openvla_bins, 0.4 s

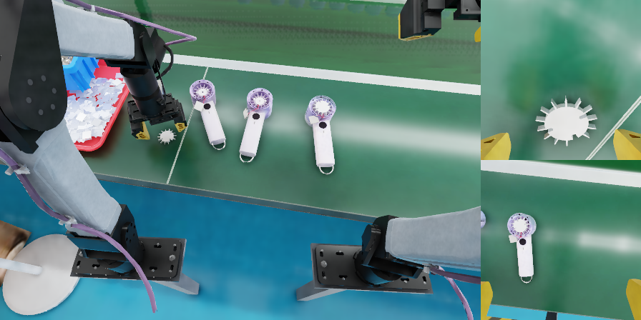R 292 -182 378, 4 5 100, 100 3 -4, 93. L -190 -72 651, 2 52 85, 95 -26 14, 67. Camera 549, -2 -51 -86

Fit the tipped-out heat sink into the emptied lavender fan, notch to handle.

128 128 128 128 128 128 255 127 129 129 128 128 128 185
